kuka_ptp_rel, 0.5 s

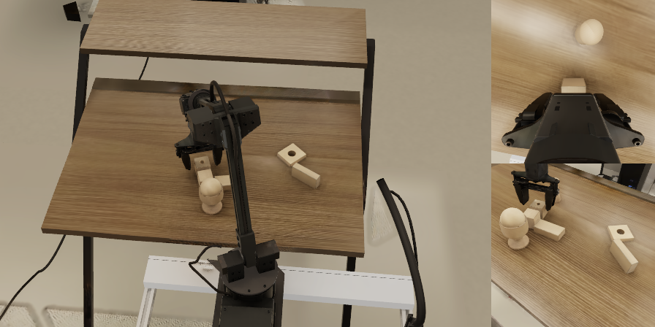R joints 23 17 18 1 57 4, 291 117 40, -5 -2 -100, 29 -96 1, 50. Camera -663 -49 1091, 67 5 -74, 7 -100 -1

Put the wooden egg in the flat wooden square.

PTP_REL {A1 0.88, A2 -16.55, A3 10.52, A4 -0.25, A5 4.53, A6 6.55}
GRIP(50.6)
